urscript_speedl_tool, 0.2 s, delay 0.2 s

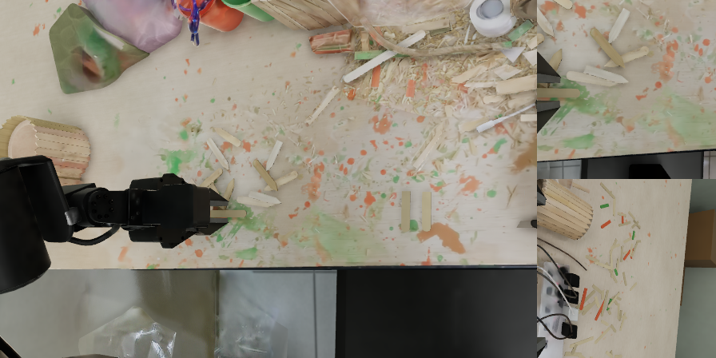R 137 476 207, -16 56 81, 98 -3 22, 107. L -443 680 30, 21 98 1, 0 1 -100, 17. Camera 718, -46 88 9, 88 47 0

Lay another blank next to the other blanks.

speedl(in_tool([0.000, 0.000, 0.000, 0.00, 0.00, 0.00]), a=5) # right
rq_move(0) # right
speedl(in_tool([0.009, 0.000, 0.018, -0.04, 0.00, 0.03]), a=5) # left
rq_move(213) # left
